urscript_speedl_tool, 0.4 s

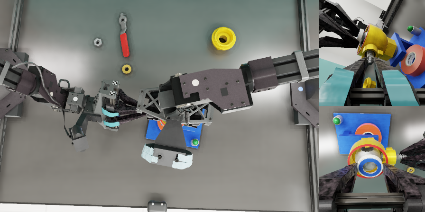R 38 641 100, -2 100 -1, -98 -1 18, 41. L -31 676 109, 99 1 -15, -7 90 -42, 11. Camera 811, 1 98 18, 100 -1 0

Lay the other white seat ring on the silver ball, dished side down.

speedl(in_tool([-0.001, 0.000, 0.004, 0.00, 0.00, 0.00]), a=5) # right
rq_move(130) # right
speedl(in_tool([0.000, 0.000, 0.000, 0.00, 0.00, 0.00]), a=5) # left
rq_move(255) # left
